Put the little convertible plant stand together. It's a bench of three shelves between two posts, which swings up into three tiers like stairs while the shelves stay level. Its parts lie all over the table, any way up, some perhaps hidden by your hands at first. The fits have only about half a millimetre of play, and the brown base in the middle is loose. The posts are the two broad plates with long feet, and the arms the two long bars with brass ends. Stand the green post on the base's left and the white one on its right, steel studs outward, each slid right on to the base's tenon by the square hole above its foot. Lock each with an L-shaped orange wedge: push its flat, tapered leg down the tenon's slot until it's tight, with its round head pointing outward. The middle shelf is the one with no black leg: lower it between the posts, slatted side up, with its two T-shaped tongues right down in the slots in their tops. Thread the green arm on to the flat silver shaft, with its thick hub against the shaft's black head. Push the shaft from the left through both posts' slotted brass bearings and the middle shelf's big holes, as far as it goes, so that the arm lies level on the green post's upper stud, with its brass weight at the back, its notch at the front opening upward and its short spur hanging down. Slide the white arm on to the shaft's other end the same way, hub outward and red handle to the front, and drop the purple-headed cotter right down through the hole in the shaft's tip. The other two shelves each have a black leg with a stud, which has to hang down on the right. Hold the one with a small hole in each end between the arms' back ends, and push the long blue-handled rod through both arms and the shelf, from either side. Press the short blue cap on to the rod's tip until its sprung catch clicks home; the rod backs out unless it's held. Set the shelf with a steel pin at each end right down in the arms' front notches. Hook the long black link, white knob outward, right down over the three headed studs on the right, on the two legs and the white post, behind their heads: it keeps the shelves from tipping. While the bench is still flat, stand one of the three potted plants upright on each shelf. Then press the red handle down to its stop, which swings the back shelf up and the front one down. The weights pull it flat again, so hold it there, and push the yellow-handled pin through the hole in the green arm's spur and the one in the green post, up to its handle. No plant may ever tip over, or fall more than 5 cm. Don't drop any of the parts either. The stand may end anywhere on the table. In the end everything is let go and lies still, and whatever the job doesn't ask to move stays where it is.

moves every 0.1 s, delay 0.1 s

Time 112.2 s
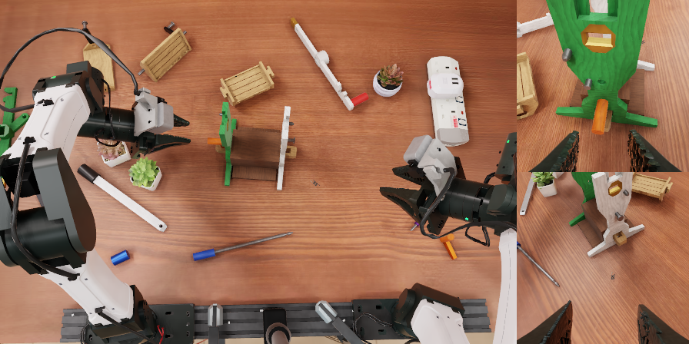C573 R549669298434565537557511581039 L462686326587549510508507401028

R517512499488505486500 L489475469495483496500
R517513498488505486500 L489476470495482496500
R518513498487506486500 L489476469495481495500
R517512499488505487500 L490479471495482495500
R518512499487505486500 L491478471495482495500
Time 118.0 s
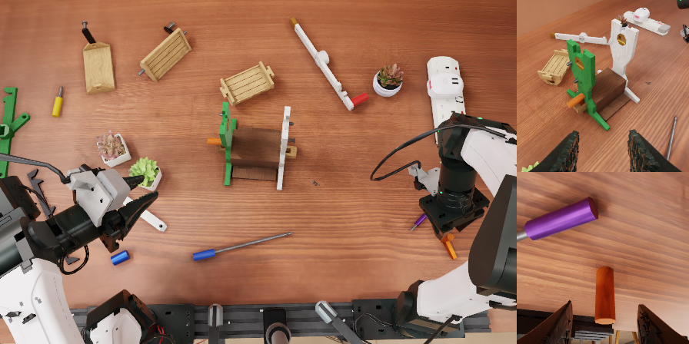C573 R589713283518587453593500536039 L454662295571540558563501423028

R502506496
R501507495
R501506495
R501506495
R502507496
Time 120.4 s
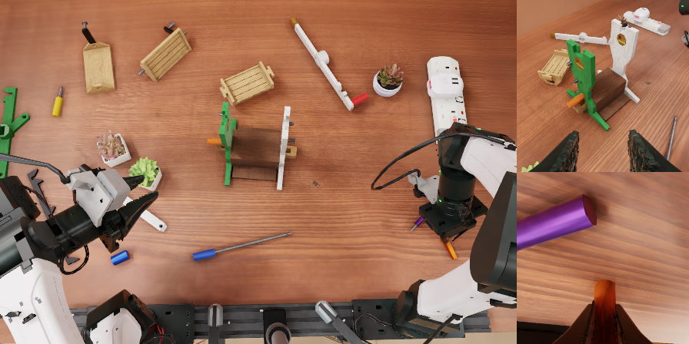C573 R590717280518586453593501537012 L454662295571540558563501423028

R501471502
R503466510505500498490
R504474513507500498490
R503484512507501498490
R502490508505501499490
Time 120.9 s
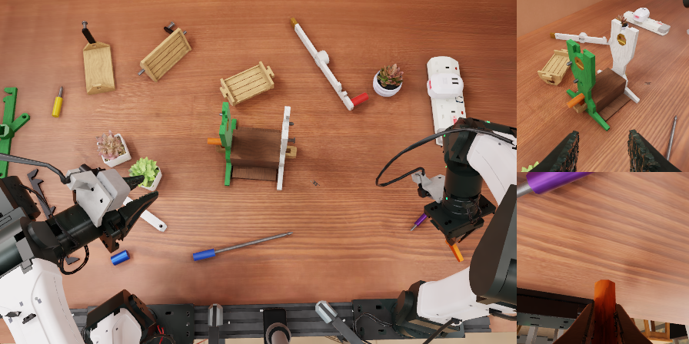C573 R590709279517585450593503537012 L454662295571540558563501423028

R502491507504500499490
R502491508505500499490
R502491508505501499490
R502493507504501499490
R501496504
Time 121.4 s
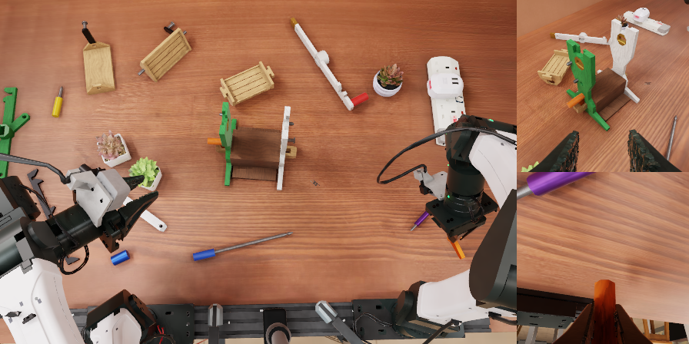C573 R590707280518586453593501537012 L454662295571540558563501423028

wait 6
R498501500500499500490
R497501501500499501490
R495491502500498502490
R493481503501498503490
R485480510507495508490
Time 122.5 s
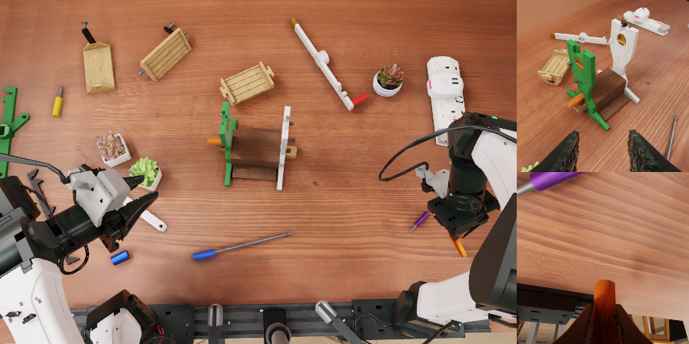C573 R590704280517586452593502537012 L454662295571540558563501423028

R477483516511493514490
R469494516511490519490
R464502515511489522490
R462506516511488523490
R462507517512488523490
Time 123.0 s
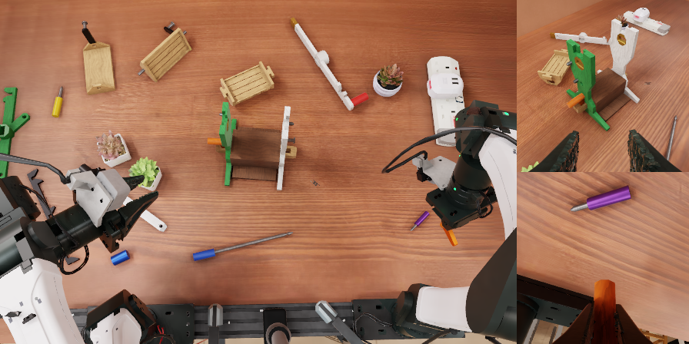C573 R581700287503595469588512546012 L454662295571540558563501423028

R461507516512487523490
R460507515512487524490
R459508513512487524490
R458508512511487524490
R458507511511487525490
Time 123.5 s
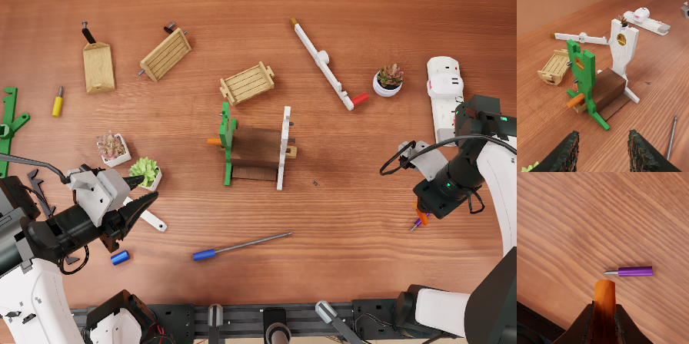C573 R571700295484598486579521558012 L454662295571540558563501423028

R458506511511487525490
R458507511511487525490
R457508510511487525490
R457508509511487525490
R456507508510487525490
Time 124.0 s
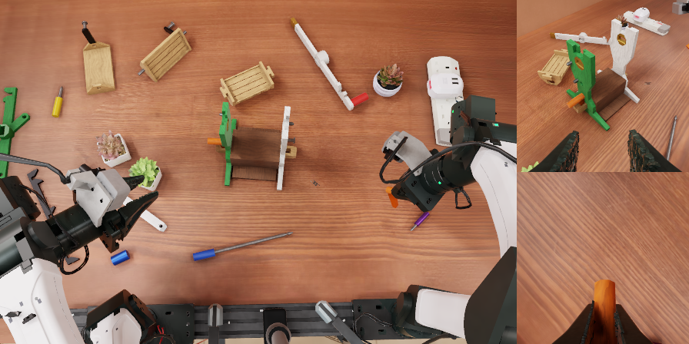C573 R558701304458591502563527573012 L454662295571540558563501423028

R456506509510487525490
R456507508510487526490
R457507506509487526490
R457507505509487526490
R457506505509487526490
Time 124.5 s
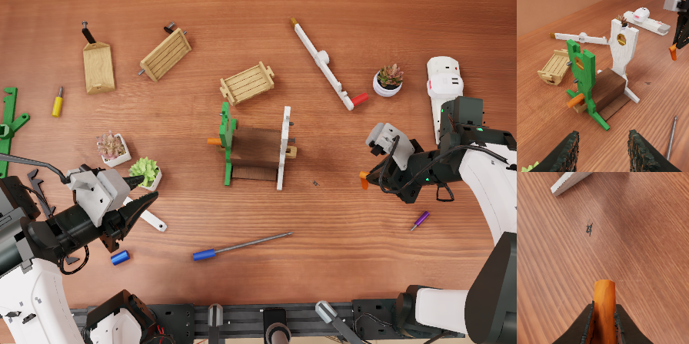C573 R545702312436576512546525585012 L454662295571540558563501423028

R458505504508487526490
R458505503508488526490
R459504503509488526490
R459504501507488526490
R460504500506488526490
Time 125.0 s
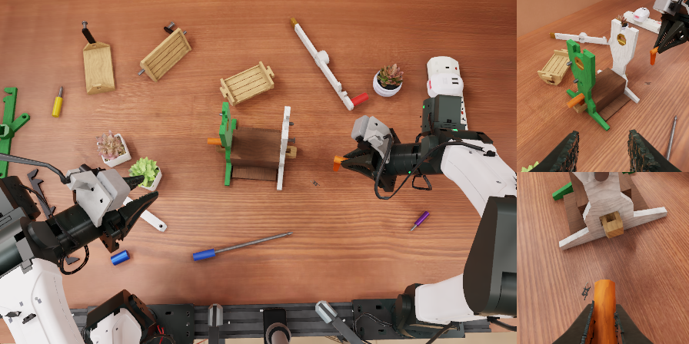C573 R534702320419556516530517594012 L454662295571540558563501423028

R461504499506488525490
R462504497505488525490
R466504494502489524490
R469505490498489522490
R478506485493492516490
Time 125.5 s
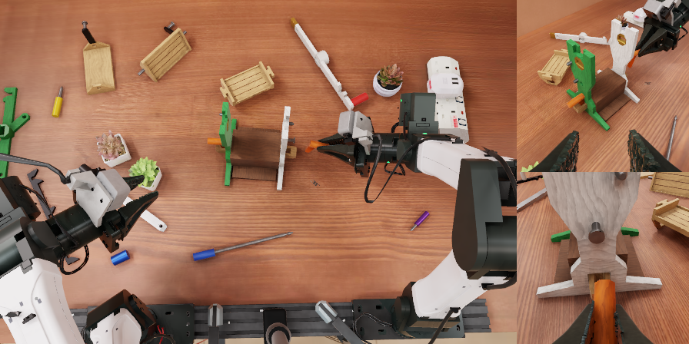C573 R522701327406532515516500599012 L454662295571540558563501423028

R480506484492492514490
R482507486494492513490
R484509485492493510490
R487511482490493509490
R488510483492494508490
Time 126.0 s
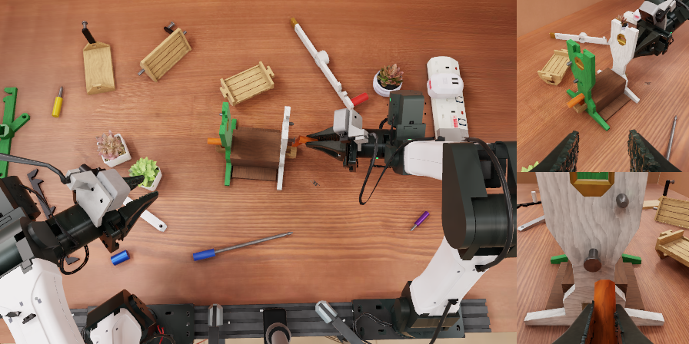C573 R518700329403519511511496599012 L454662295571540558563501423028

R492506487494495506490
R496503489494497503490
R497503490495497502490
R496502491496497502490
R497501492498497502490
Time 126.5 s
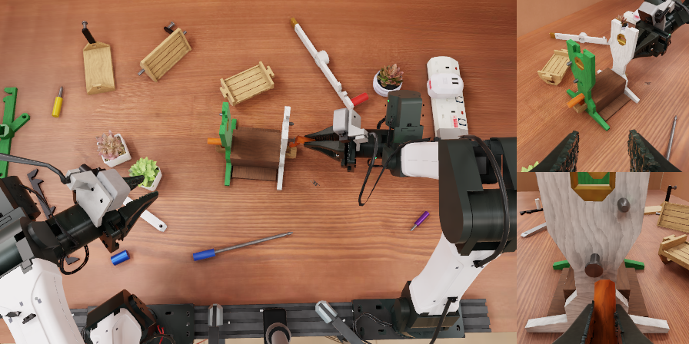C573 R517700328402518510510500600012 L454662295571540558563501423028

R496501493499497502490
R496500493499497502490
R496500493499497502490
R497500494500498502490
R497501494
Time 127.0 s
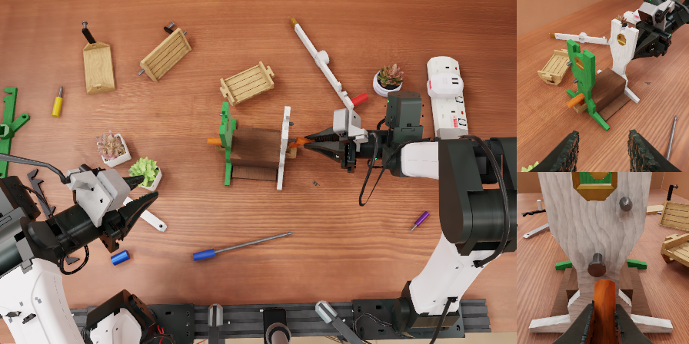C573 R517700328402517509509500600012 L454662295571540558563501423028

R497502494
R498504493496499501490
R499504496497499500490
R500503498
R500503499
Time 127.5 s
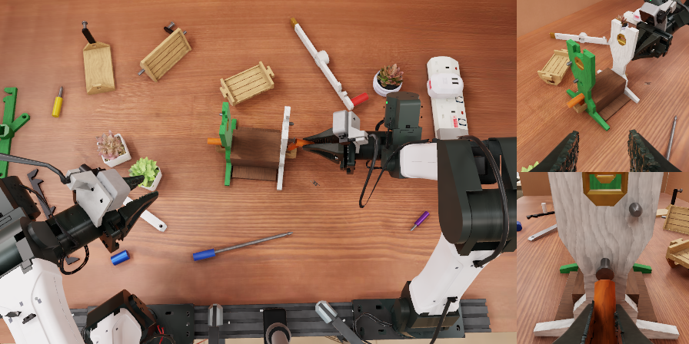C573 R517700327402516507508502600012 L454662295571540558563501423028

hold
hold
R499502501
R498502503500501496490
R497503504500502492490
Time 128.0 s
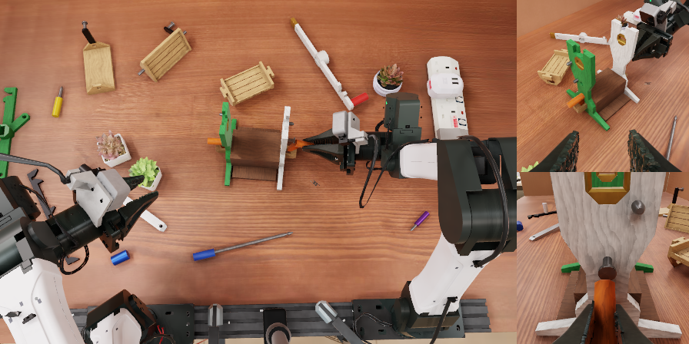C573 R516701325402518506507506600012 L454662295571540558563501423028

R496501508502502488490
R496496512507501486490
R497494512510501485490
R499495511511501487490
R501496511510501490490
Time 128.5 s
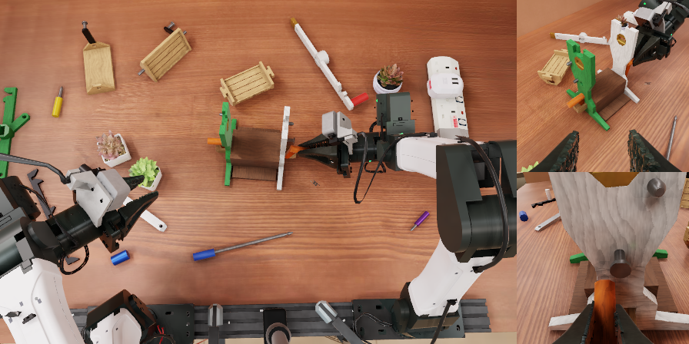C573 R514702324404529504506508599012 L454662295571540558563501423028

R502496511509502493490
R502496511508502494490
R502497511506503495490
R502496511506503495490
R502497510505502496490
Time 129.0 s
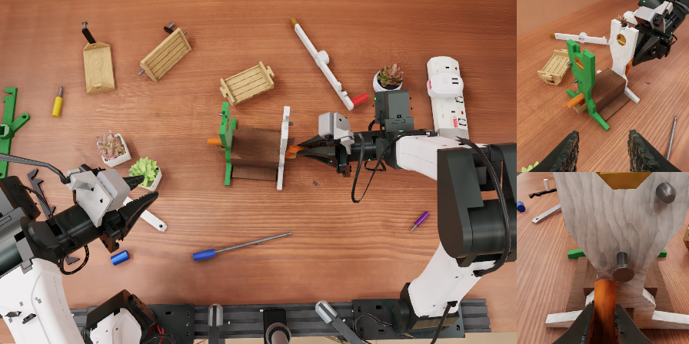C573 R514702325405532505506503600012 L454662295571540558563501423028

R502497508503502497490
R501497504
R501497500
R500496499
R500496499
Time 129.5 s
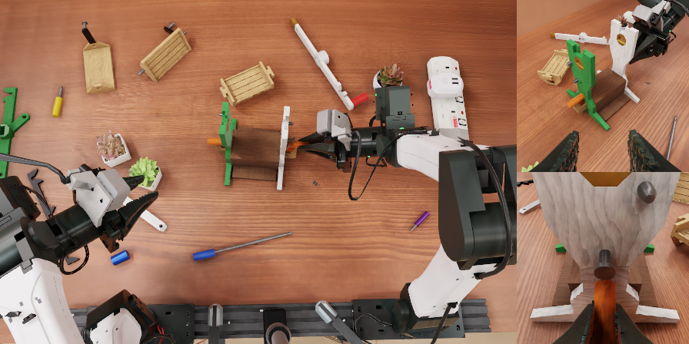C573 R515702327407536508508500600012 L454662295571540558563501423028

R500497499
R500497499
R500498499
R500498499
R500498499
R500498499
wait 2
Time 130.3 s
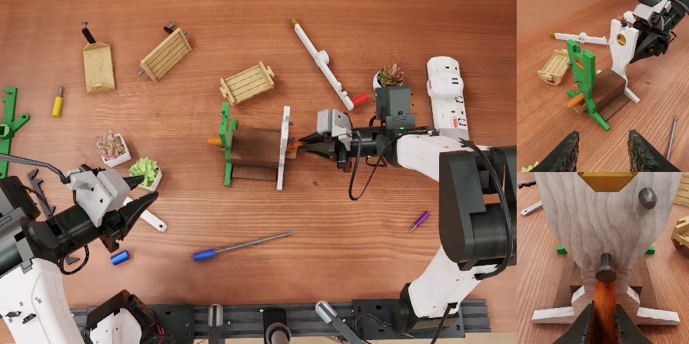C573 R515702327406535507508500600012 L454662295571540558563501423028

hold
hold
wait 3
R499502501500500498490
R499503501500500496490
R499504502500500494490
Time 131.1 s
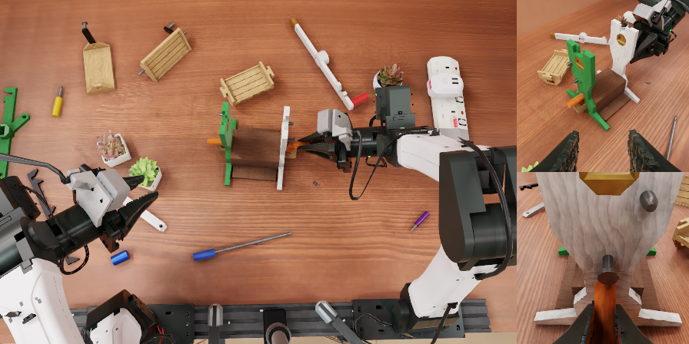C573 R515701327406535506507502600012 L454662295571540558563501423028

R498506503501500493490
R497505503502500494490
R497505501502500495490
R498505500502500496490
R498504500501499497490
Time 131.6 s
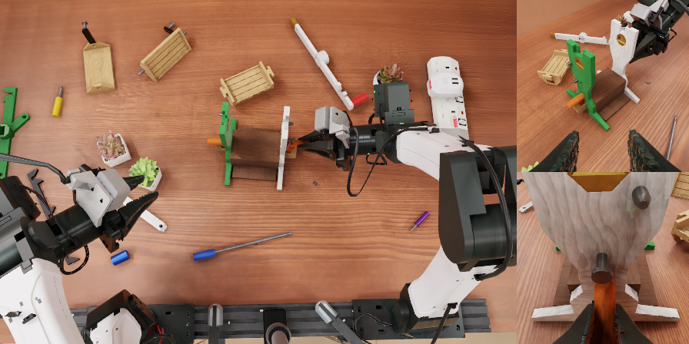C573 R515702327408539507508502600012 L454662295571540558563501423028

R498504499
R498504500502499498490
R498504500
R499503500
R500503500
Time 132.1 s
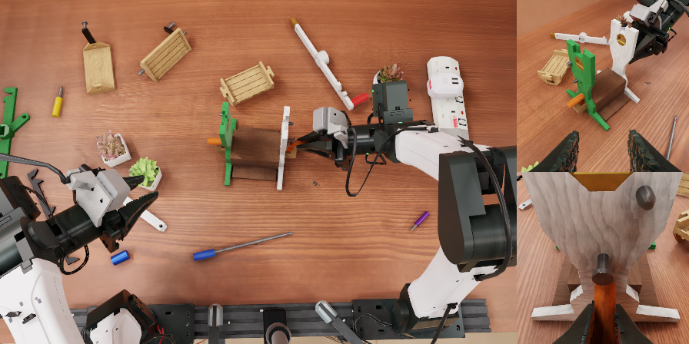C573 R514702327409540506507501600012 L454662295571540558563501423028

R500503500
R500503500
R500503500
R501503500
R501503500
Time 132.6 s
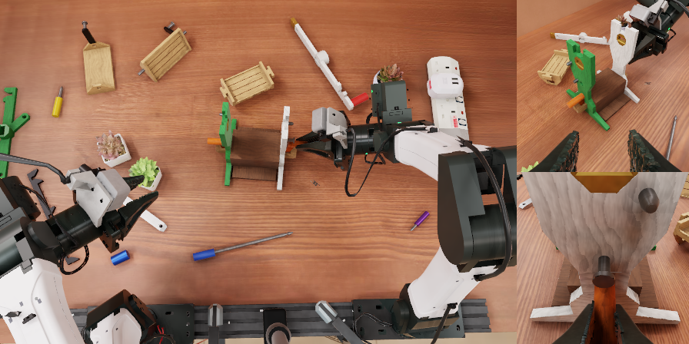C573 R514702327409540506507500600012 L454662294571540558563501423028

R501503500
R501503500
R501503500
R501503499
R501503499
R501503500
R501503500
R501502500
R501502499
R501502499
R501502500
R502502500
R503501500500501502490
R504500500500501503490
R503500499
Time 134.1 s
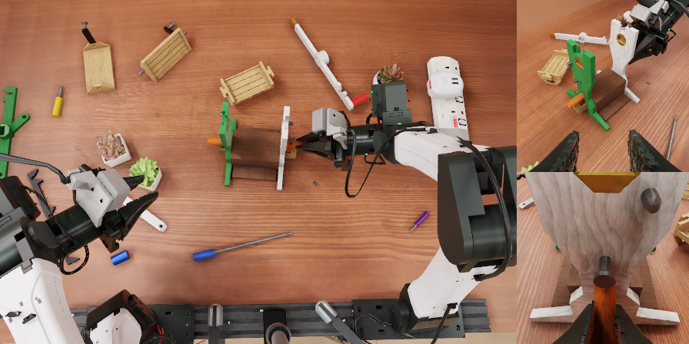C573 R514702327408539507507498600012 L454662294571540558563501423028

hold
hold
hold
hold
hold
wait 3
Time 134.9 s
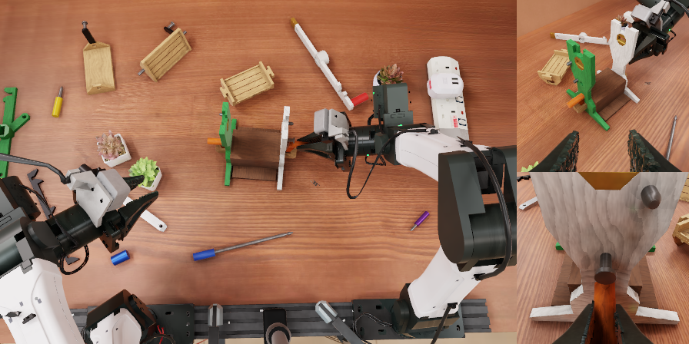C573 R514702327408538507507499600012 L454662294571540558563501423028

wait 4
R498500499500500499490
R497502499499500497490
R496503499499500496490
R496502499500500496490
R497502500500500496490
R498502500500500496490
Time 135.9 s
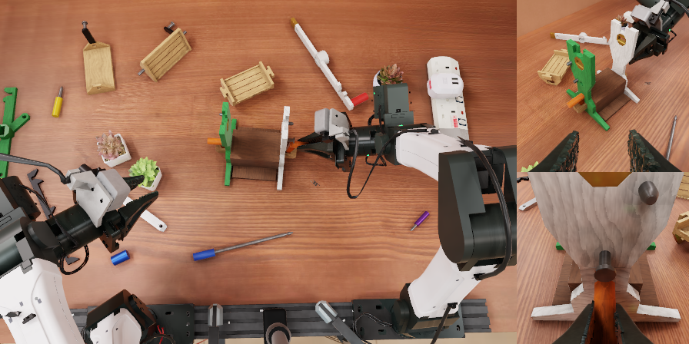C573 R514703327408538507508501600012 L454662294571540558563501423028

R498501501501500496490
R498501501501500496490
R498501501501500496490
R497500501501500497490
R498500501
R499499501
R500497501
R500497501
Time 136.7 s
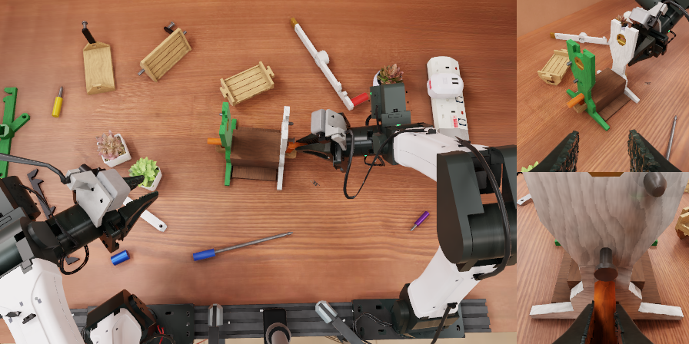C573 R514704327409541507508501600012 L454662294571540558563501423028

R500496501
R500497501
R500497501
R500497501
R500497501
R500497501
R500498501
R501498501
R500498501
R500498500
R500498500
R500498500
R499498500
R499498500
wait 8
R499500500500500498490
R498501500500500496490
R498501502500500495490
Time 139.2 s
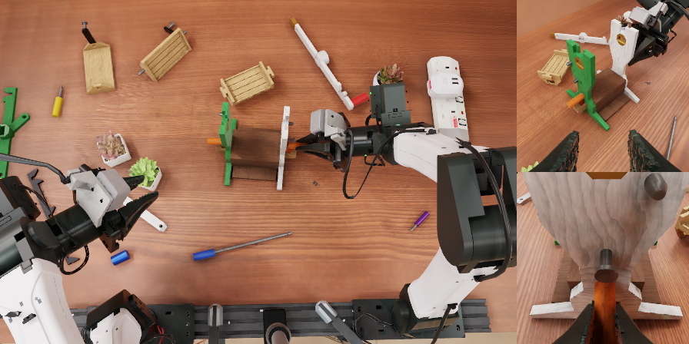C573 R514703327410543507508501600012 L454662294571540558563501423028

R497503502500500493490
R497504502500500493490
R496505501501500492490
R497506501502500493490
R497508501502500495490
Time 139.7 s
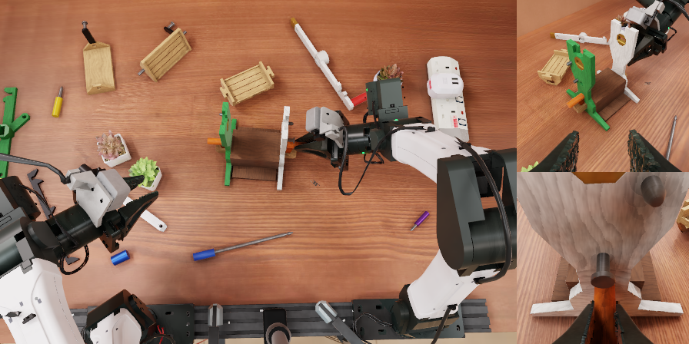C573 R513704327413549506509502600012 L454662294571540558563501423028

R498508501501499496490
R498509501501499497490
R501518498499500494490
R503528495496501492490
R506538492494502489490
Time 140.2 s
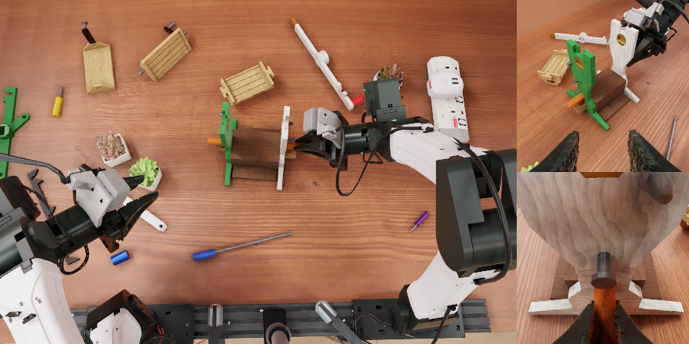C573 R513705327414551507508501600012 L454662294571540558563501423028

R510547488491503486490
R514555483489503484490
R517562479487504481490
R517560479487504482490
R517559480487504482490
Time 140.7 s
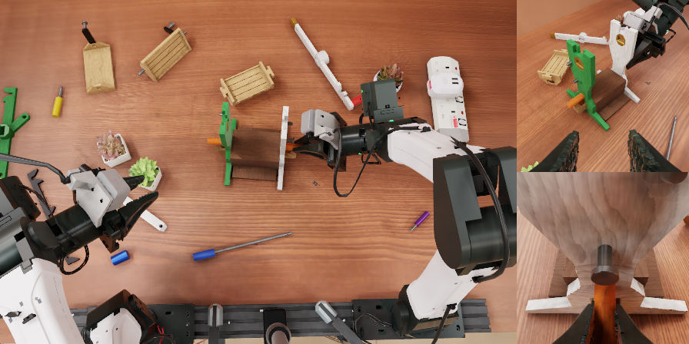C573 R513706327414551506508501600012 L454662294571540558563501423028

R512544486491503487490
R507529492495502492490
R503514497498501496490
R499499501501499501490
hold
hold
R499502501
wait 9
R499502500
R502513497497501496490
R505524494495502492490
R509536489492503488490
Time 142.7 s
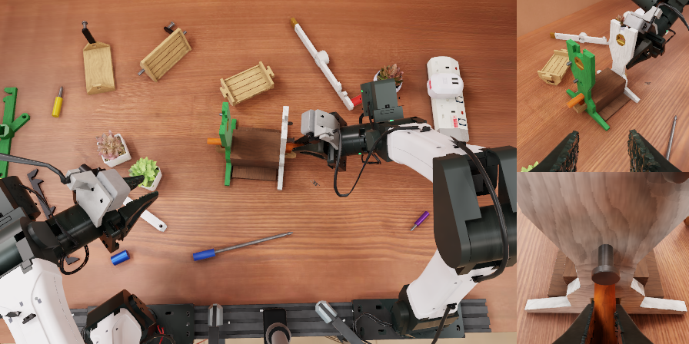C573 R513706327414551506507501600012 L454662294571540558563501423028

R513548485489504484490
R517558479487505480490
R522569473484506476490
R522568473485506476490
R521567473485505476490
